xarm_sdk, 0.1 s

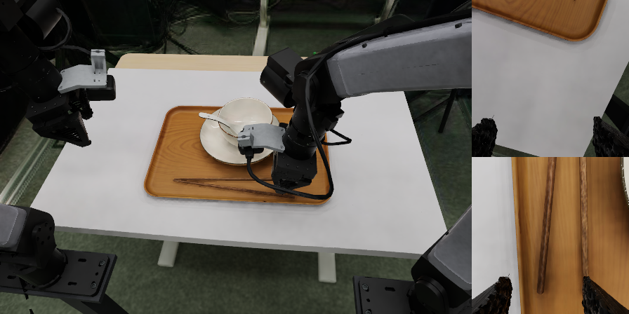R 194 -81 54, -4 24 -97, 100 0 -5, 50. L 204 268 158, 6 -19 -98, -94 -34 0, 70. Camera -167 -67 560, 62 12 -78, 11 -99 -6
right.set_servo_cartesian([193.6, -81.2, 54.1, -177.2, -14.2, 89.1])
right.set_gripper_position(453)
left.set_servo_cartesian([204.1, 267.5, 158.1, 179.8, -11.8, -70.3])
left.set_gripper_position(632)

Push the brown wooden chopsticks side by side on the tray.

right.set_servo_cartesian([202.5, -64.1, 42.8, -179.2, -14.5, 90.1])
right.set_gripper_position(450)
left.set_gripper_position(629)
